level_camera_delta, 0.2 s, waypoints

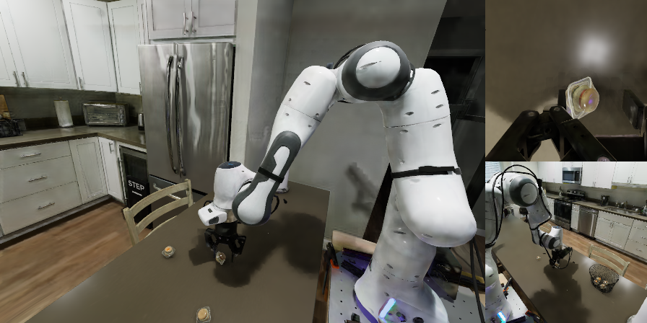R -23 550 537, 0 100 -2, 97 0 -23, 60. Camera 575, 3 34 94, 100 -8 0

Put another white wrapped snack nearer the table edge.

R491507503502501500499
